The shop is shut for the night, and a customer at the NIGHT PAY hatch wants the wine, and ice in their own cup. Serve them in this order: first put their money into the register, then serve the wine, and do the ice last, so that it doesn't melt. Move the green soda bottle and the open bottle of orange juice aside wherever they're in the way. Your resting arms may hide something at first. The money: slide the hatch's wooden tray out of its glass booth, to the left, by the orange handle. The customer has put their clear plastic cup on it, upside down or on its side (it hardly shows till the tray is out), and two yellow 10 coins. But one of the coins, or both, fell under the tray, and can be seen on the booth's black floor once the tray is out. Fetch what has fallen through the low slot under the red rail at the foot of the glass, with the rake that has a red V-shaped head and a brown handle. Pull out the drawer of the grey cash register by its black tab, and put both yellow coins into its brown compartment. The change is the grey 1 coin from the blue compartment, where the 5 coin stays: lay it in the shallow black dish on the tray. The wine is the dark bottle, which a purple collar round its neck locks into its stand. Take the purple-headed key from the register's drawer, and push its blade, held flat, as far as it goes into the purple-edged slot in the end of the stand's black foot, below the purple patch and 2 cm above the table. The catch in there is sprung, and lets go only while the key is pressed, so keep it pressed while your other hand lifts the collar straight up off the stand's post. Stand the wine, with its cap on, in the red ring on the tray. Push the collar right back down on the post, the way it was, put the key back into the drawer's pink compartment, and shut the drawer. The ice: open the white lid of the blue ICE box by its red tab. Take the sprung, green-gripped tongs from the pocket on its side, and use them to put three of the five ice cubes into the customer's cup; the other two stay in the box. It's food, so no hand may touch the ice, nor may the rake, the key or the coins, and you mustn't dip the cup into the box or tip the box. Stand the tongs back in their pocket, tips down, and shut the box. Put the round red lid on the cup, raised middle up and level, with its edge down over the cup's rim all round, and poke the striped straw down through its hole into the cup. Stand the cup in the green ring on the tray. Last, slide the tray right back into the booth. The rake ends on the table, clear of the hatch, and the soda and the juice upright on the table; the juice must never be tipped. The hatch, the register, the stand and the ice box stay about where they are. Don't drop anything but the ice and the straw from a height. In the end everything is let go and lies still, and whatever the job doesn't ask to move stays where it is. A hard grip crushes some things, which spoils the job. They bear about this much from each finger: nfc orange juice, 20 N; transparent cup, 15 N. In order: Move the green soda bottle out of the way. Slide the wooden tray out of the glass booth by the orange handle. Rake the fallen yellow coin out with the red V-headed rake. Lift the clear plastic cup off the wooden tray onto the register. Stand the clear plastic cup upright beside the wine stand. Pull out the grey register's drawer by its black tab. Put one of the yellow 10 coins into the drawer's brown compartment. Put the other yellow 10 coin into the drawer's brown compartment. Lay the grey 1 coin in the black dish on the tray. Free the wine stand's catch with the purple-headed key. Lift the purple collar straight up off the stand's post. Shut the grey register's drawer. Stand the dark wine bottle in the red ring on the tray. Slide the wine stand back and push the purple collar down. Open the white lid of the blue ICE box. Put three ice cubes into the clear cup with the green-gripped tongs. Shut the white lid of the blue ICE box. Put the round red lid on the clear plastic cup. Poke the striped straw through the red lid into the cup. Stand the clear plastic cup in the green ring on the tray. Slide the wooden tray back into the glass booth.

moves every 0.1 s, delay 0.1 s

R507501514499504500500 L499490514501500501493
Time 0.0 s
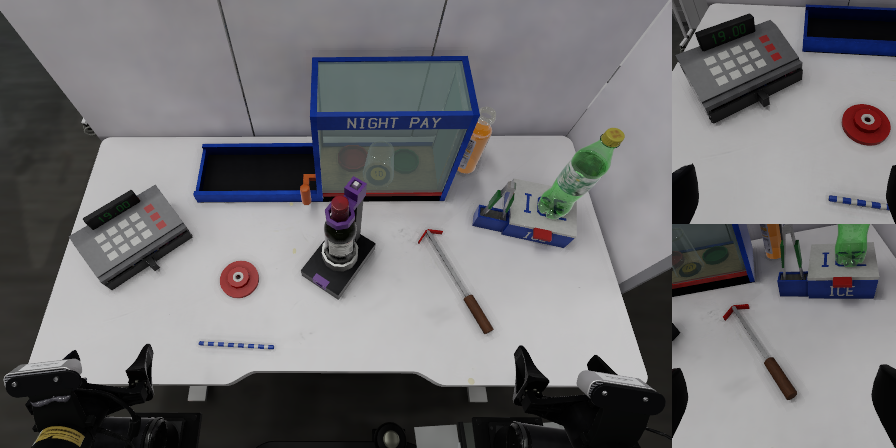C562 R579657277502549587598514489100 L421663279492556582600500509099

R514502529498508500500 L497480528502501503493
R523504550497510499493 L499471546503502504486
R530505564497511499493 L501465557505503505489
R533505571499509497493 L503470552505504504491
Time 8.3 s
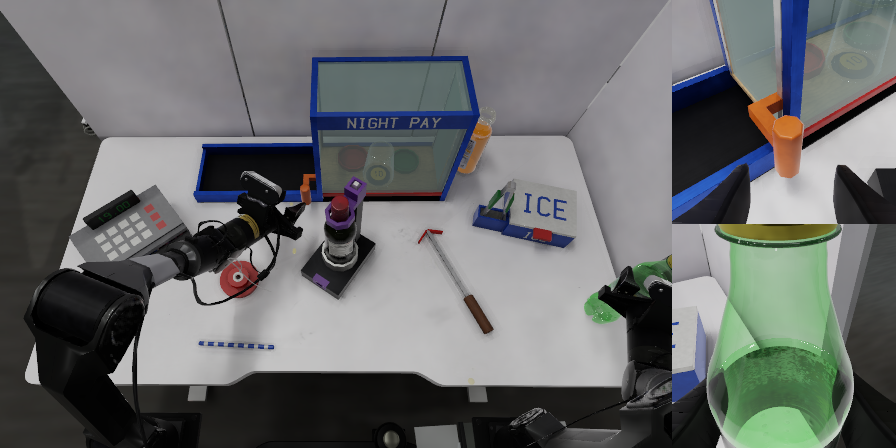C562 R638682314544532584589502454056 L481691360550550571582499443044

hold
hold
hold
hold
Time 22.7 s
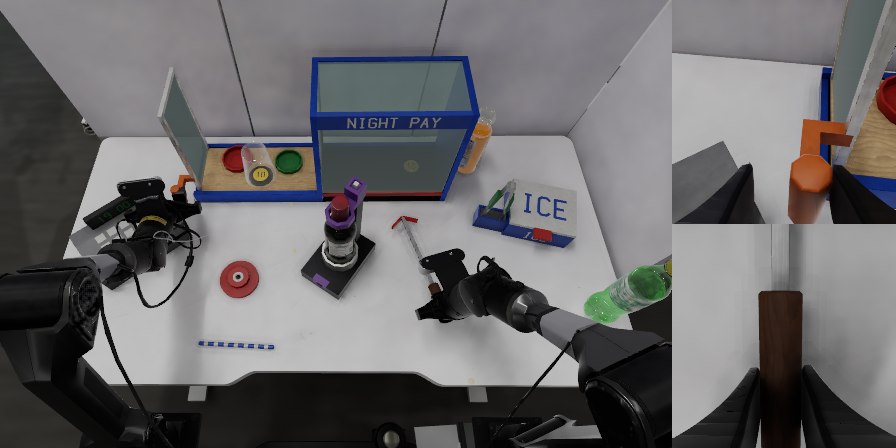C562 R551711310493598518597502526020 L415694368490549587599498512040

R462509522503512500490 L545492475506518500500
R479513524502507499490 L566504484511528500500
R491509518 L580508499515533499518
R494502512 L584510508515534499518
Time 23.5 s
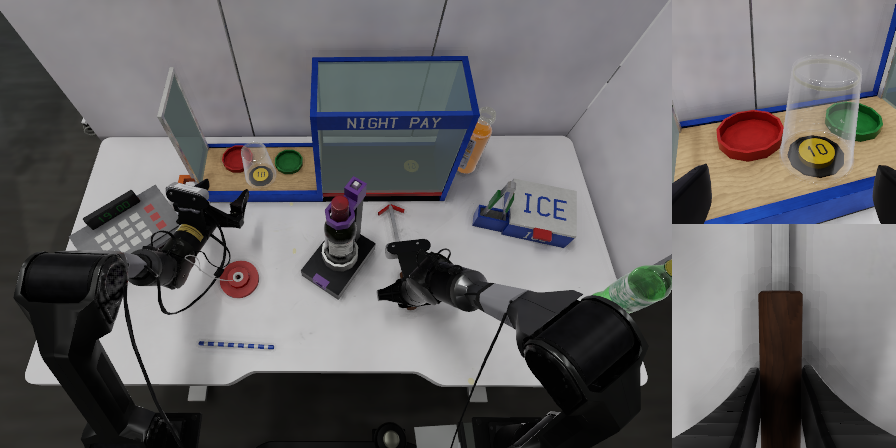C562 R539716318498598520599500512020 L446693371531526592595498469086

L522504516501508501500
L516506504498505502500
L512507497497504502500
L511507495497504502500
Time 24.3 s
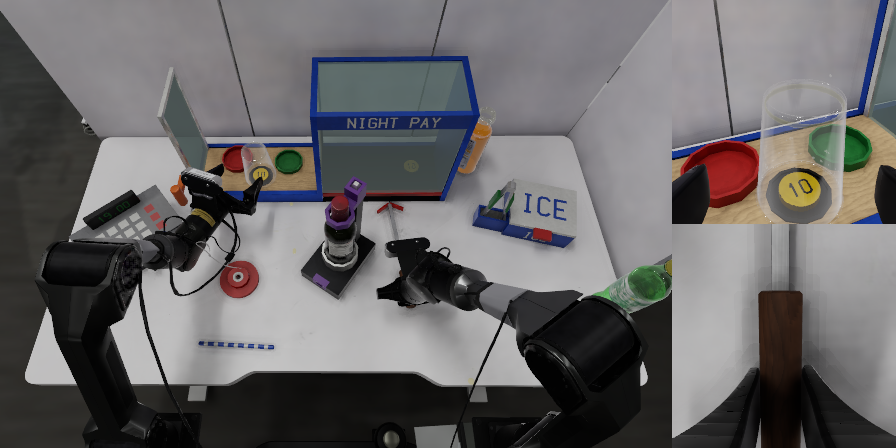C562 R539715318497598521599500512020 L452693378537523590593499462087

L503503498
L501502499
hold
hold
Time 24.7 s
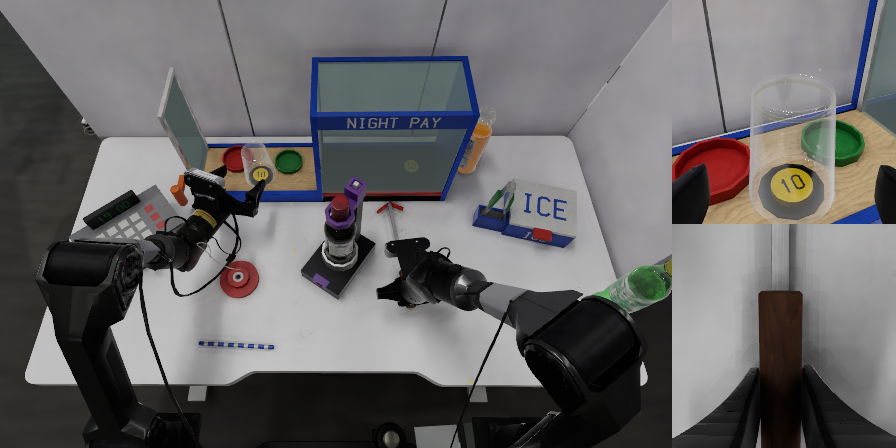C562 R539715318497598521599500512020 L453694377538524589592499461087

hold
R499500510
R497499520
R497499528
R500500529
R502500535
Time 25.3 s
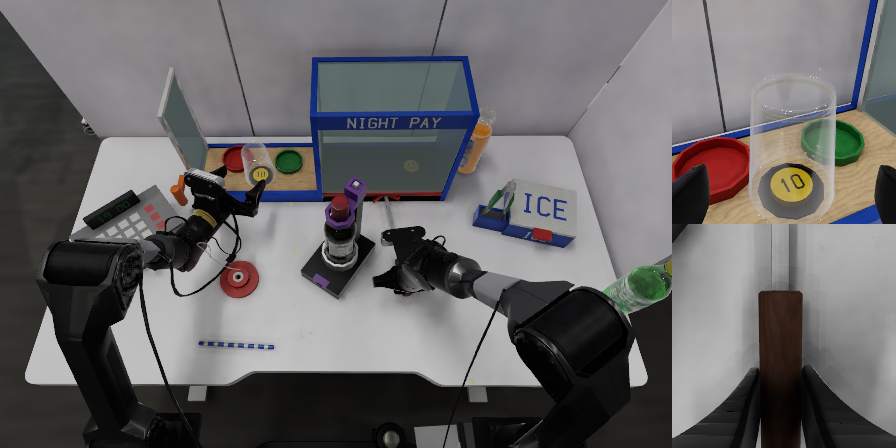C562 R537715326497597523599500513020 L453694377538524589592499461087

R503500540
R504500544499500500490
R505500544
R506499544
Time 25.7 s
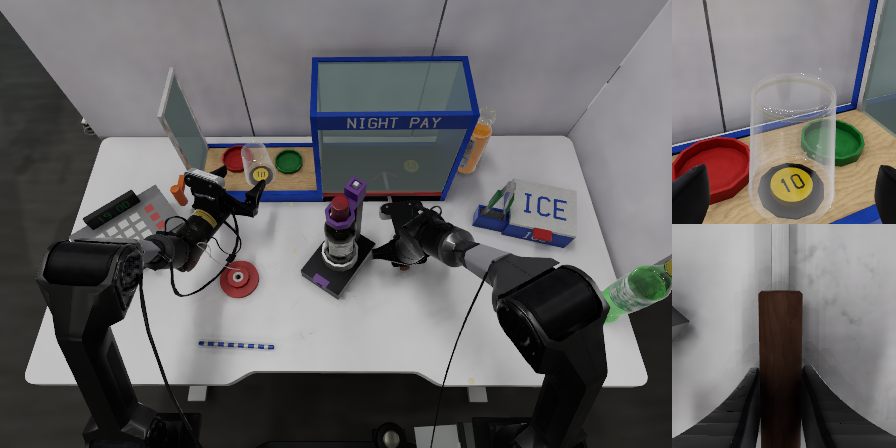C562 R537715341497597524599500513020 L453694377538524589592499461087

R506499543
R514500528
R522500515
R527501504
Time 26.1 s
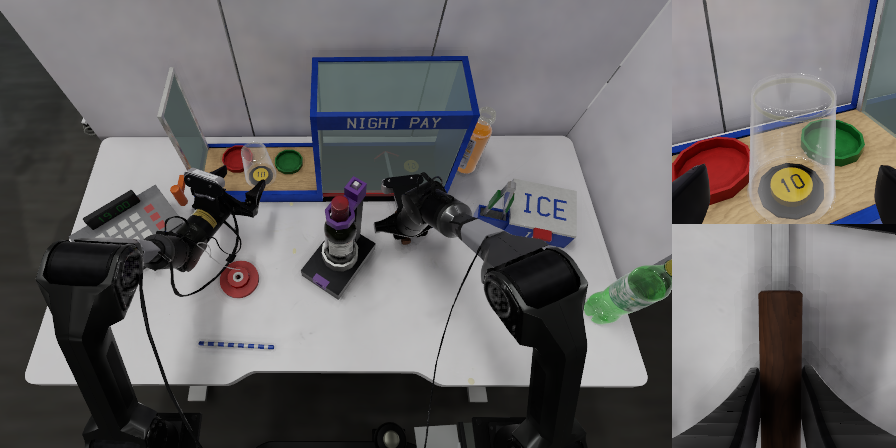C562 R540715355497597524599500513020 L453694377538524589592499461087

R528501501
R527501498
R527501497
R518500491
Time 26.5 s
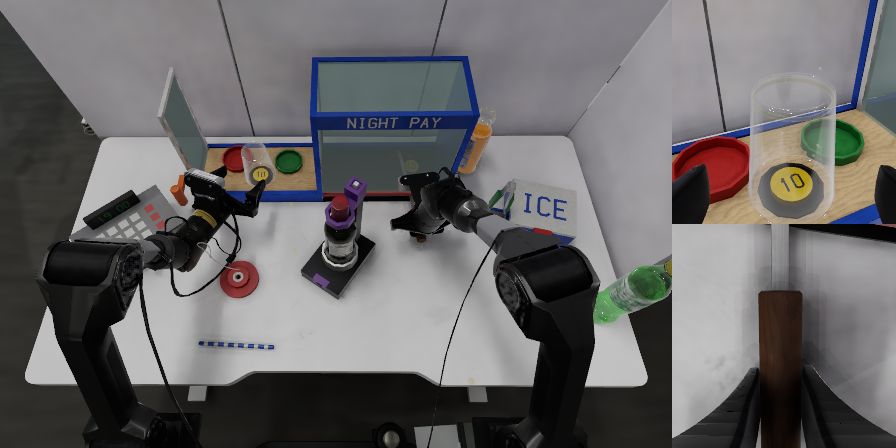C562 R549716356497598522599500513020 L453694377538524589592499461087

R510501484
R504501475
R501502469
R500501461
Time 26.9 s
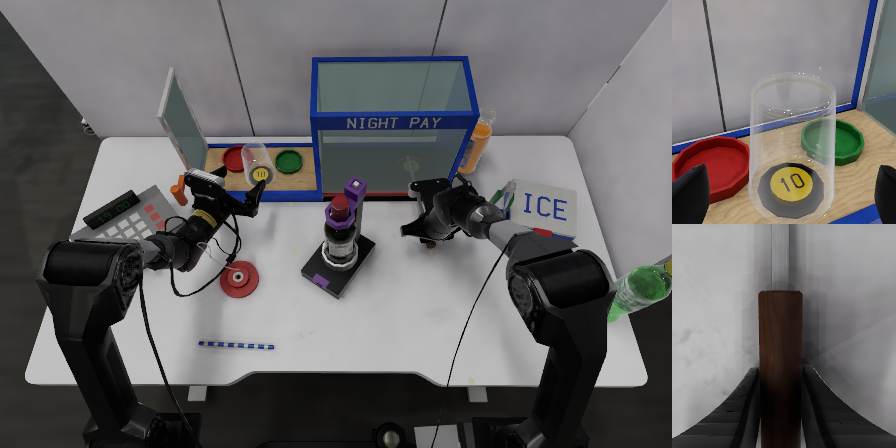C562 R553717351497597522599500513020 L453694377538524589592499461087

R498501456
R498501453
R499500454
R499500454499500499490
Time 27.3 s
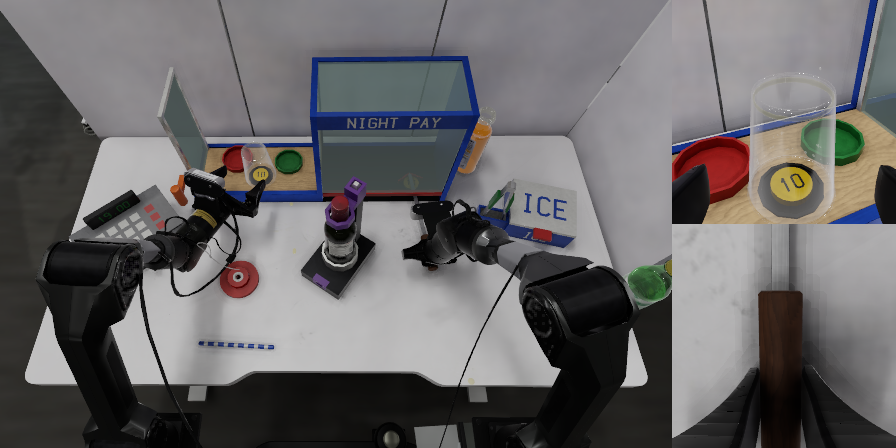C562 R552717337496598522599501512020 L453694377538524589592499461087

R499500454
R499501454
R500501454
R500501454
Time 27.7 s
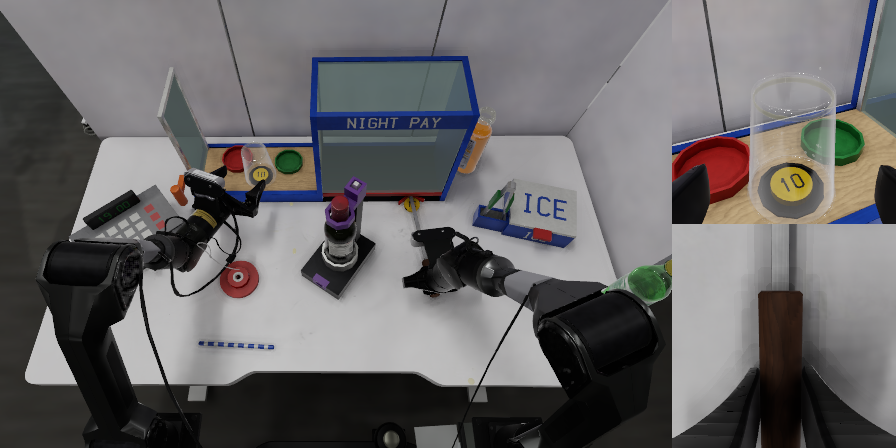C562 R552717323497598521599500512020 L453694377538524589592499461087

R500501454
R500501454
R500501454
R500501454
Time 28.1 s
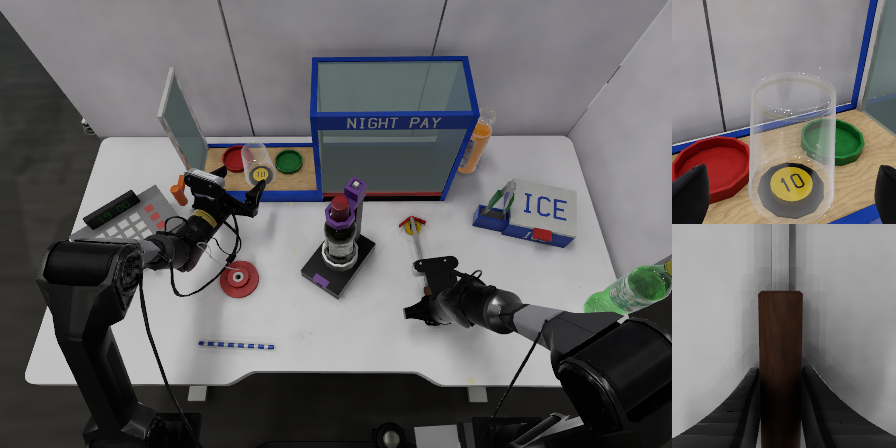C562 R551717308497598522599500513020 L453694377538524589592499461087

R500501454499501501490
R501502455
R501502454
R502502456
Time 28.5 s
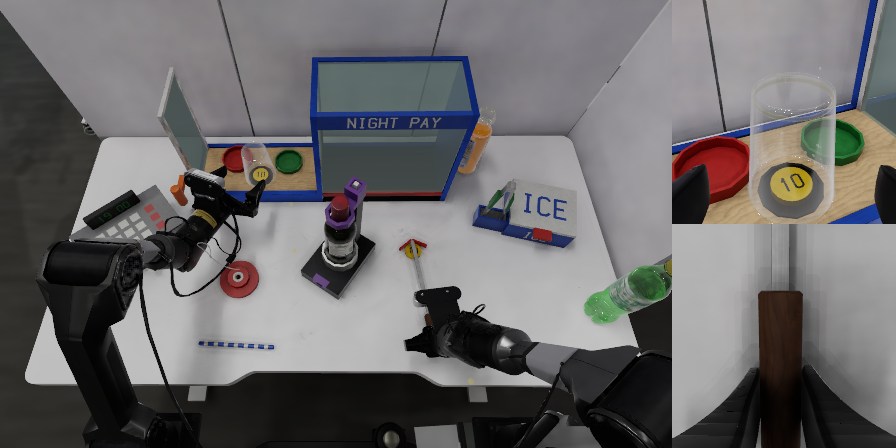C562 R550717293497598522599501512020 L453694377538524589592499461087

R503502458
R504502472
R506502485
R507501494
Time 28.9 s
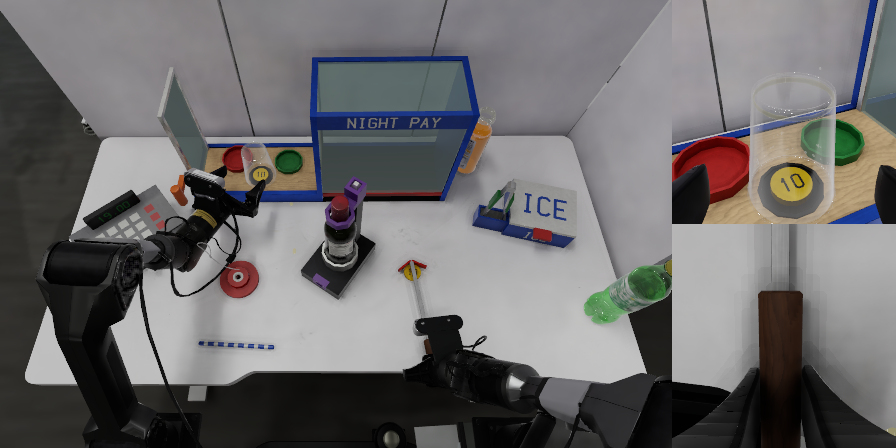C562 R548717283495597522599502512020 L453694377538524589592499461087

R507501496
R508501496499500497490
R507502496499500497490
R506501496
R505501497
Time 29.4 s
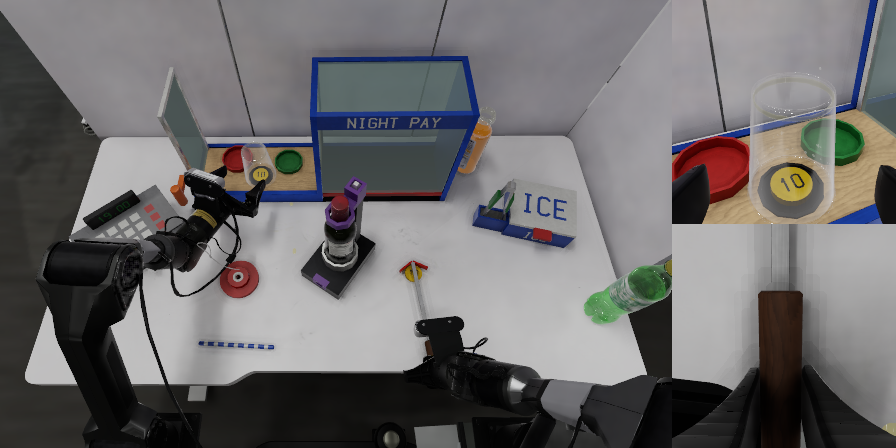C562 R549717282496597522599502512020 L453694377538524589592499461087

R503501498
hold
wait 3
L505503510
L509505520
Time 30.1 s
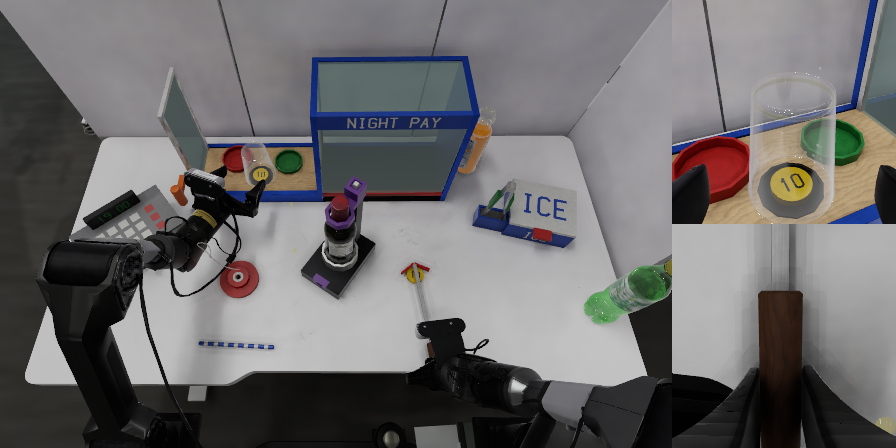C562 R550717281497598522599501512020 L453694377538524589592499461087

L512505529
L512505532
L511504529
L510504526
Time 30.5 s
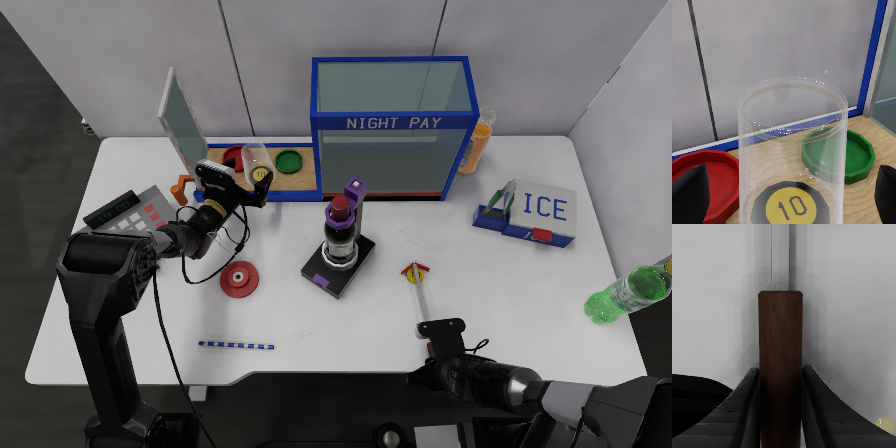C562 R550717281497598522599501512020 L457697385539524589592499460087

L506501517
L503499509
L501498504
L501497503
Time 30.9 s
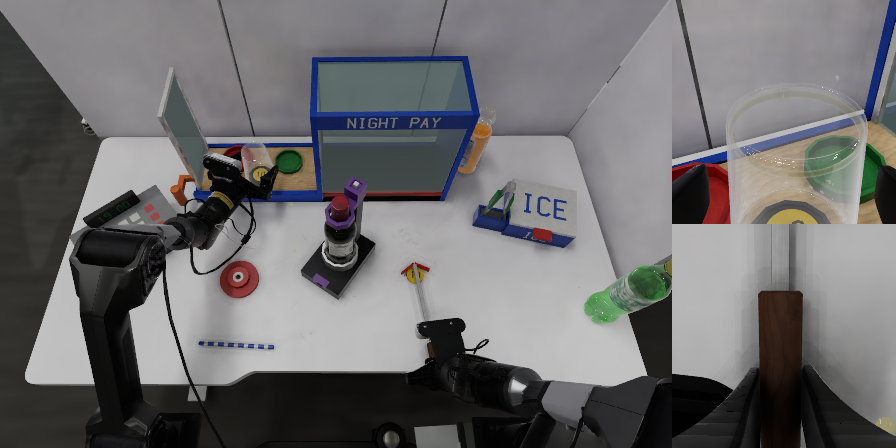C562 R550717281497598522599501512020 L459698390539525589592499460087

L501497503
L501497503
L501497503
L500498502
L500499501500500500495
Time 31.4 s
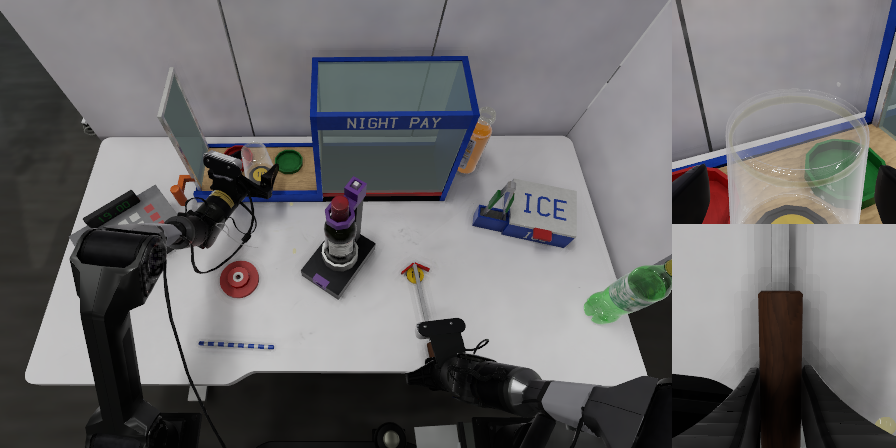C562 R550717281497598522599501512020 L459698391538524589592499461087

L500499500500500500495
L500499500500500501495
L500499500500500501495
L500499500501500500495
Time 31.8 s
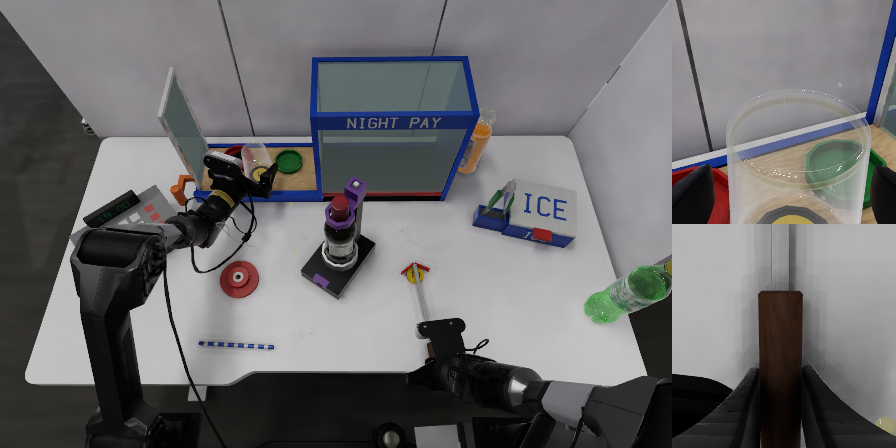C562 R550717281497598522599501512020 L459698391538525589592499461081

L500498500501500500495
L500498500501500500495
L500498500501500500495
L501498500501500500495
